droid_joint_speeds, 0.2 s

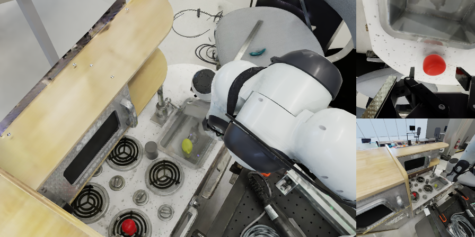R joints 4 66 -31 -104 -10 178 78, 584 -332 53, 13 -48 -87, 97 26 0, 72. Camera 306 308 1054, 28 -42 -86, -83 -56 0

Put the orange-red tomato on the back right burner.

[-0.07, 0.13, 0.03, 0.14, 0.02, 0.00, -0.01, 0.17]
